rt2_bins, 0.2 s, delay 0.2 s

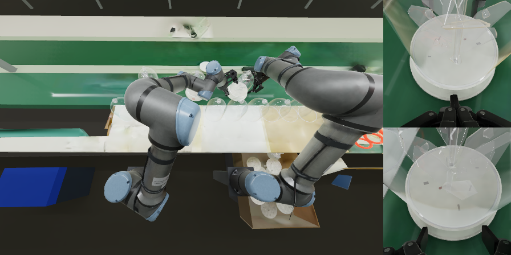R 643 -419 21, -13 50 -86, 97 25 0, 76. L 603 -267 29, 14 -50 -86, -96 -27 0, 0. Camera 71 -1 755, 33 0 -94, 0 -100 1

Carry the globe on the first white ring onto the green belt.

0 128 127 127 128 128 128 36 128 129 127 128 128 128 255
